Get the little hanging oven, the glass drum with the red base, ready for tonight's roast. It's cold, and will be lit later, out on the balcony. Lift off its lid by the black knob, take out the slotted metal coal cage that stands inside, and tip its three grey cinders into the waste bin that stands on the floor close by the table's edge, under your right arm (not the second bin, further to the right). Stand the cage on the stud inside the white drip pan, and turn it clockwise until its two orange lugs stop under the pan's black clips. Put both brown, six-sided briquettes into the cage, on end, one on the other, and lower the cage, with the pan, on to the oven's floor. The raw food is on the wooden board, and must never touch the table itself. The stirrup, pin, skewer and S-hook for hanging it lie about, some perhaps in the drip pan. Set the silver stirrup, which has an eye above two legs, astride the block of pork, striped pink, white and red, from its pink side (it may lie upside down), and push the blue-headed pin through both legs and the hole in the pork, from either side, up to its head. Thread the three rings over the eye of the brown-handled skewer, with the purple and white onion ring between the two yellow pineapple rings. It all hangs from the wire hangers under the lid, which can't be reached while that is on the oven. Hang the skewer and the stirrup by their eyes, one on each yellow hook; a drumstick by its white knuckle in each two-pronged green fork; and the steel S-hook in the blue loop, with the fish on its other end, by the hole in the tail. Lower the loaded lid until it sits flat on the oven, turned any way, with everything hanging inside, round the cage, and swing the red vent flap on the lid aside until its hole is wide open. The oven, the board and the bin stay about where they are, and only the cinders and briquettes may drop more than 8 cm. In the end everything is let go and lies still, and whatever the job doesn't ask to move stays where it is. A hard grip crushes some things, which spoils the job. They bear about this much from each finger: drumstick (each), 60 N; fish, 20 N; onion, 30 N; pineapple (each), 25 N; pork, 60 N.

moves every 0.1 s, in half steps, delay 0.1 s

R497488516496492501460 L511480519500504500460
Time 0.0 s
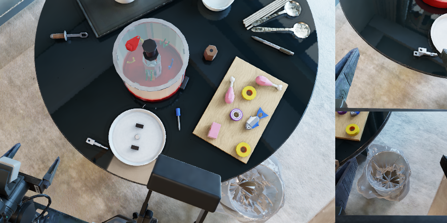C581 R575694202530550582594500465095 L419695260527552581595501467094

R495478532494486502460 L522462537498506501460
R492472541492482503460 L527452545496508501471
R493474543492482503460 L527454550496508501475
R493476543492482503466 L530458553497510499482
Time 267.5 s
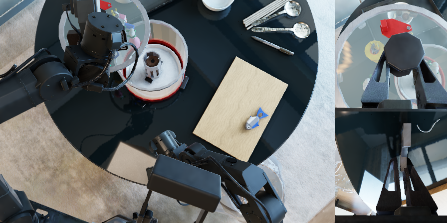C581 R513741250513599505476498597006 L463659330493558581600501509026

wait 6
R500470500
R498440501502500499495
R484420514508506510495
R468412533517514523495
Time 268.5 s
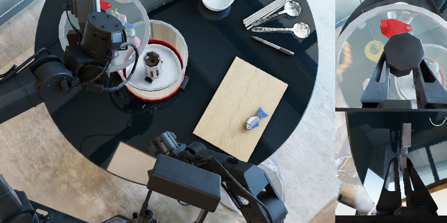C581 R513736248514599503476501597006 L463659330493558581600501509026

R470430541519522529495
R473448542519524529495
R471456543519524529495
R470456539517524530495
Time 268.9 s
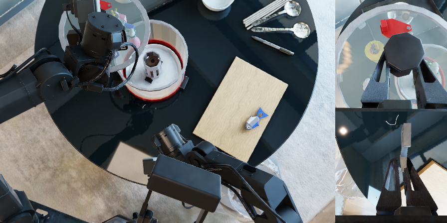C581 R507727256496599513493487599006 L463659330493558581600501509026

R470454539518524532495
R470454541520524531495
R472454540520524531495
R473456538517524530495
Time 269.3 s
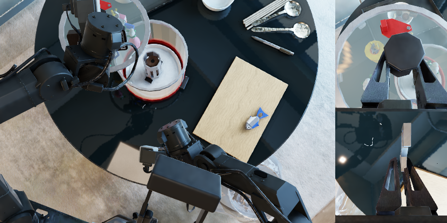C581 R501721263479594526512476596006 L463659330493558581600501509026

R471454536517524530495
R466452536518522532495
R466450534518522532495
R468450535518524532495
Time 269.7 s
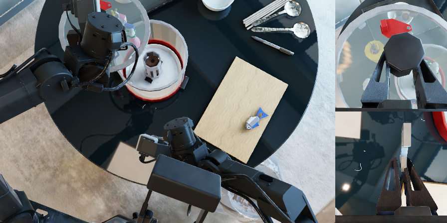C581 R496715270466585540533471590006 L463659330493558581600501509026

R466450536520522531495
R468450535520522531495
R468452533518522532495
R468454533516522532495
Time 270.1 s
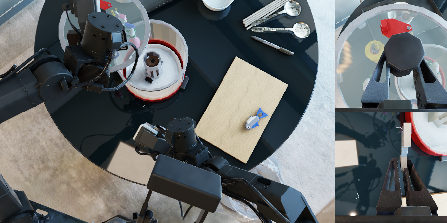C581 R490707278457570557555471578006 L463659330493558581600501509026

R468456533517524530495
R468456533517524530495
R466458530516522531495
R469458533517522530495
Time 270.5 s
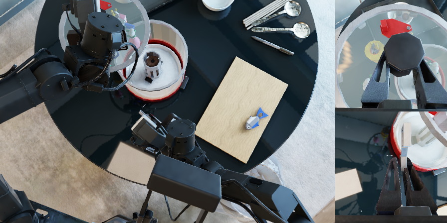C581 R484701285454554571572476565006 L463659330493558581600501509026

R468454533517524530495
R468454533517524530495
R467454531517522530495
R468452535518524532495
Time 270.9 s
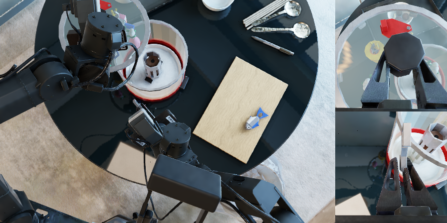C581 R480696290457540581584484553006 L463659330493558581600501509026

R468450535516524532495
R468452533516524532495
R469450537515520529495
R470450541513518525495
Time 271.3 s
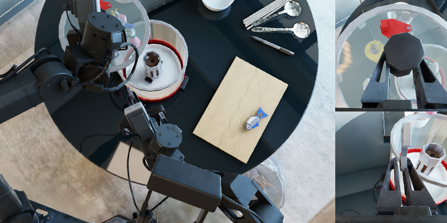C581 R474690297464524590592496538006 L463659330493558581600501509026

R481456535510512515495
R489464523505506509495
R494472517
R495474517
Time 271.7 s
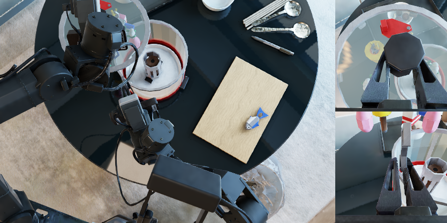C581 R472687302467519592594500534006 L463659330493558581600501509026

R497478514
R497478514
R498478511
R500480506
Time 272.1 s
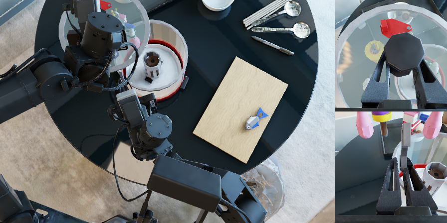C581 R471686304467519592594500534006 L463659330493558581600501509026

R501482502
R501484502
R500484500
R501484502
R500484500
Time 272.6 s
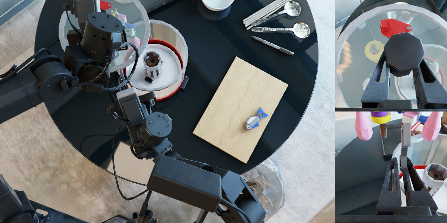C581 R471685305467519593594501533006 L463659330493558581600501509026

R500490500
R500494500
R500494500
R500494500
hold
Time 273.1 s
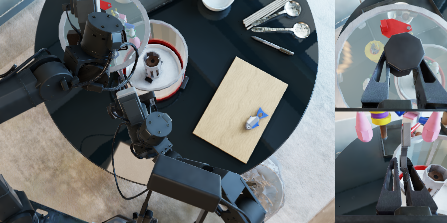C581 R471684305467518593594501533006 L463659330493558581600501509026

hold
hold
hold
R498502505
R495500510502500499495
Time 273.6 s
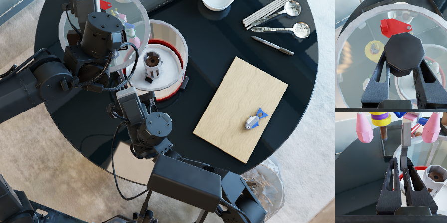C581 R471684305467518593594501533006 L463659330493558581600501509026

R494502513
R494508513
R492512512501500497494
R493510511
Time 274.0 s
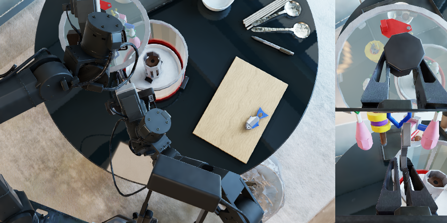C581 R470682307468517593595502532006 L463659330493558581600501509026

R496508508
R500508504
R501506502
R501508502
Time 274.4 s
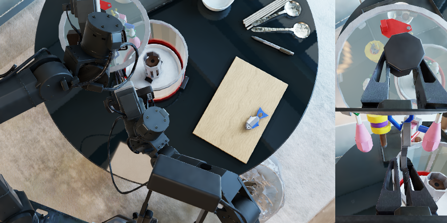C581 R470682308468516593595502532006 L463659330493558581600501509026

R500508500
R500508500
R497504499
hold
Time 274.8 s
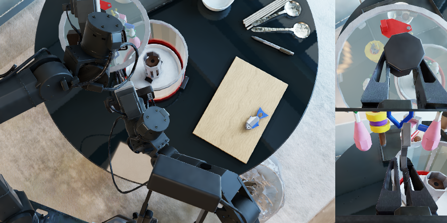C581 R470683308468517593595501532006 L463659330493558581600501509026

hold
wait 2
R497488499
R492476496
R495480504
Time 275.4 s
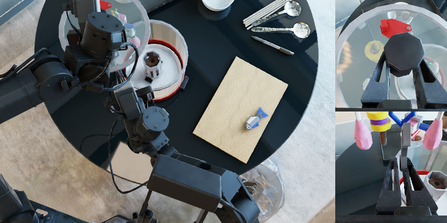C581 R469683308467517593594500533006 L463659330493558581600501509026

R497486510
R502494510
R502498506
hold
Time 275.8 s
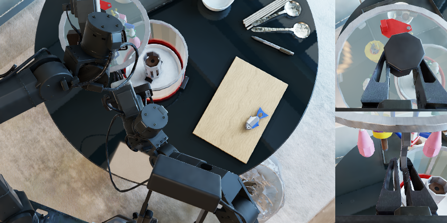C581 R469681309468516593594501533006 L463659330493558581600501509026

hold
hold
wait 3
R500500504
R498502507
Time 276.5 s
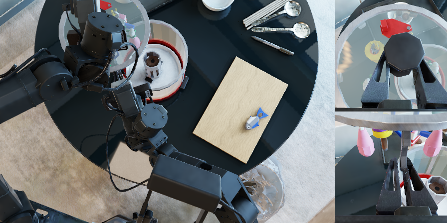C581 R468681310468517593595501533006 L463659330493558581600501509026

R498502511
R496502512
R494500513
R494498513
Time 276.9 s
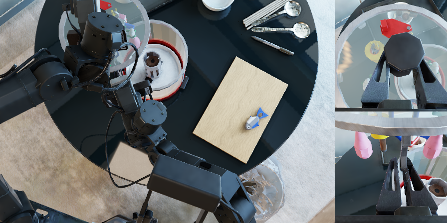C581 R468681312468517593595500532006 L463659330493558581600501509026

R495502510
R496508508
R497512503
R497514503
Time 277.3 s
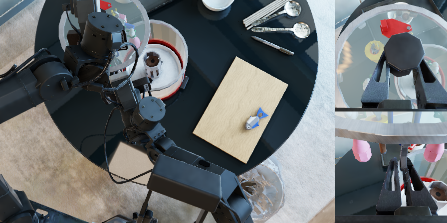C581 R467682313468516593595500532006 L463659330493558581600501509026

R498514505
R498518507
R500518506
R501518504
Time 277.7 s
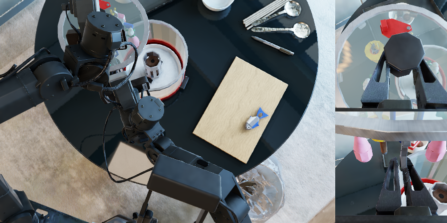C581 R466682314467515593594501533006 L462659330492558581600501509026

R503518501
R503516501
R503516501
R503514503
R503514501
R503512501
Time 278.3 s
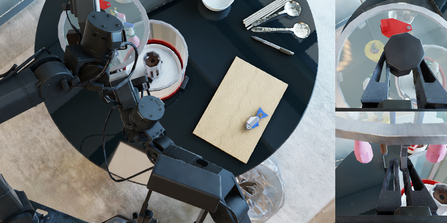C581 R467682314467515593594501533006 L463660330492558581600501509026

R500508500
R500506500
R500506500
R500506500
R500504500
R500504500
R500504500
R500504500
R500504500
R500504500
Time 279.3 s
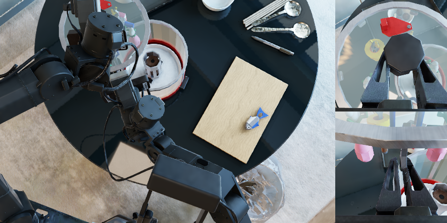C581 R467683314467515593594501533006 L463660330492558581600501509026

R500504500
R500504500
hold
R502508499
R502512499
R501514502
R500514506
R499516509
R500520511
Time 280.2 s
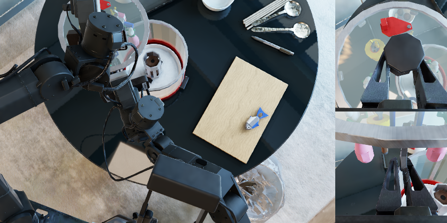C581 R466683315467514593594502533006 L462660330491557581599502510026

R503520508 L504500500
R504520505 L506500498
R506520504 L508500497
R506520504 L508500497
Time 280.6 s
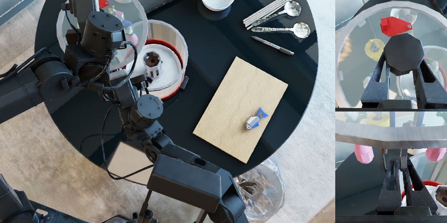C581 R466683315467514593594502533006 L462659331490557581599502510026

R506520504 L508500497
R506520504 L508500497
R505520502 L508500497
R506520504 L508500497
R505520502 L508500497
R505520502 L508500497
R505520502 L508500497
R505520502 L508500497
R506520504 L506500498
R506512498 L506500498
R504504492499500498494 L506500498
R505504485 L506500498
R506502483
R508508469
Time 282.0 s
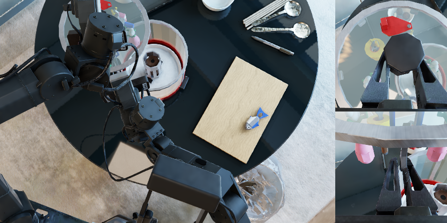C581 R467683314468514594595502532006 L463660330493558581600501508026

R510512458 L497498503
R515514448499496498494 L497498503
R515494441504492500494 L499504503
R524478450501486491494 L501512502
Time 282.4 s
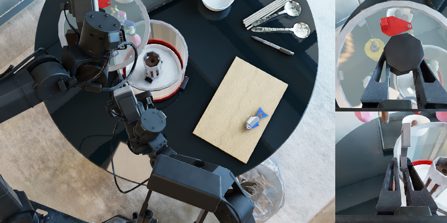C581 R470696304467523592594498534006 L463658330493557582600499509026

R532482458496480482494 L501512502
R531484463492476479494 L501510502
R530486465492476479494 L500506500
R522488462492476479494
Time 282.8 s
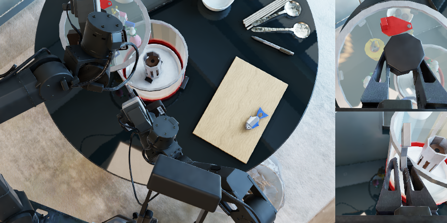C581 R477701297461538584587485548006 L463659330493558581600500509026

R522488462492476479494
R521486465492474479494
R522486466493474481494
R522486468493476481494
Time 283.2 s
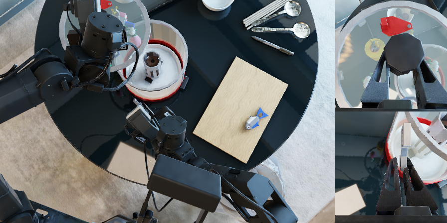C581 R483707289457555572573475563006 L463659330493558581600501509026

R520488467493476481495
R520488467492476479494
R521488469492476479494
R519490472490476480494
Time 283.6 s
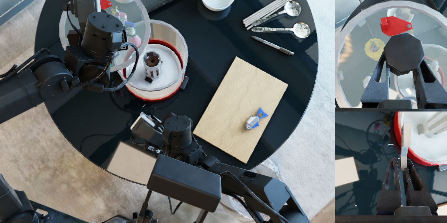C581 R489713280459572557556470578006 L463659330493558581600501509026

R518488474493476481494
R516488475493476481494
R516490475493478481494
R516494475493478481494
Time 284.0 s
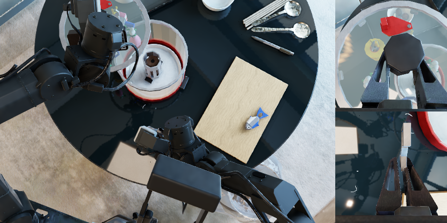C581 R495719272467585541536471589006 L463659330493558581600501509026

R516496475490476480495
R516498473490476480494
R513498476493478481495
R511504472490476480494
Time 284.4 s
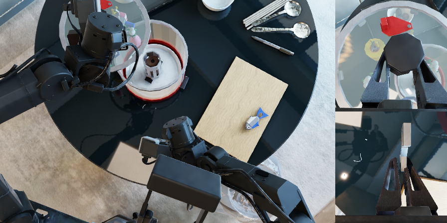C581 R502723265479594528516475596006 L463659330493558581600501509026

R511506472490476480494
R509504473490476480494
R507504472490476480494
R505504473491476482494
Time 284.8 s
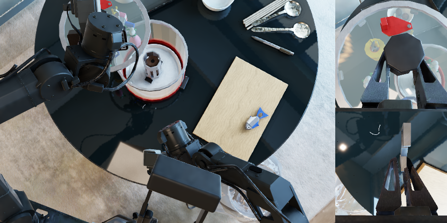C581 R508729257495599514496486599006 L463659330493558581600501509026

R507506472491476482494
R507512472490476480494
R504514475491478482494
R493506486495484493494
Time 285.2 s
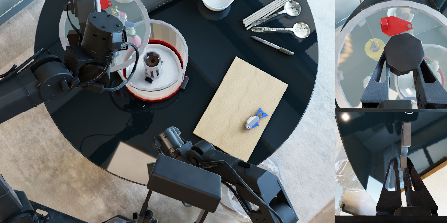C581 R515735249514599503478500598006 L463659330493558581600501509026

R485506499501492502494
R484508508505498507495
R483510511507500506494
R486510507505500507494
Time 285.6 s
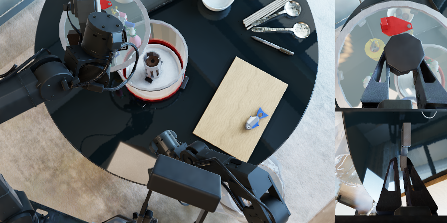C581 R515738249516599503476501597006 L463659330493558581600501509026

R481504507505500507494
R482500509505500507494
R480494510505500509494
R481494511505500509494
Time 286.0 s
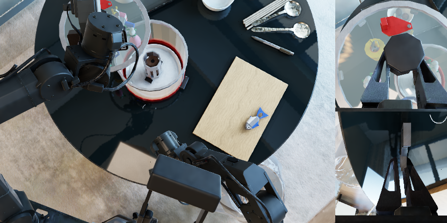C581 R516741248517599502475502597006 L463659330493558581600501509026

R481498511505500509494
R481502511505500509494
R480506510505502509494
R480504510505502509494
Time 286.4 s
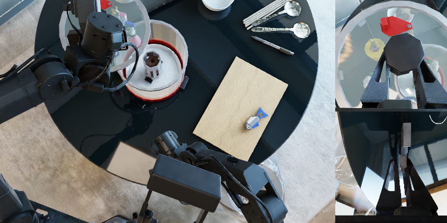C581 R515741249517599503474502597006 L463659330493558581600501509026

R480504510505502509494
R481504511505502509495
R481504511505502507495
R482504509505502507495
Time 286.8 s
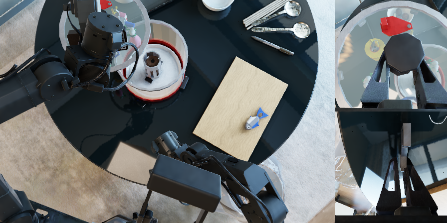C581 R515741249516599503474501597006 L463659330493558581600501509026

R482504509505502507495
R482504509505502507495
R480504510505502509495
R480504510505502509495
R482504509505502507495
R482504509505502507495
R482504509505502507495
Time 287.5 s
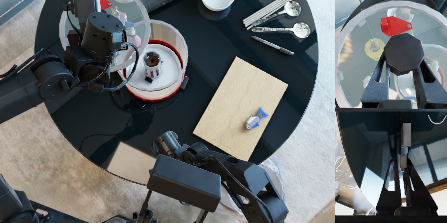C581 R515741249516599503475501597006 L463659330493558581600501509026

R482504509503502508495
R486502507503502508495
R493500505505502507495
R496500501505502507495
R499500503505502507495
hold
R494500502
